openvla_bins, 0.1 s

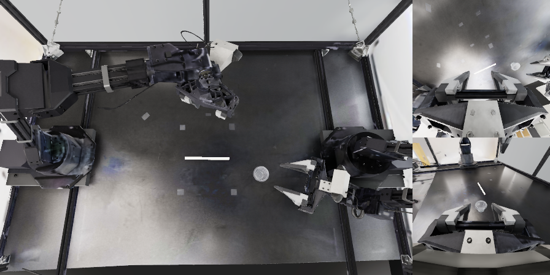R 218 114 722, -91 -23 34, 32 -91 25, 60. L 8 -78 681, 8 32 94, 88 41 -21, 60. Camera 809, -1 -28 -96

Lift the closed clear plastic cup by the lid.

124 130 136 127 129 134 255 128 128 128 128 128 128 255
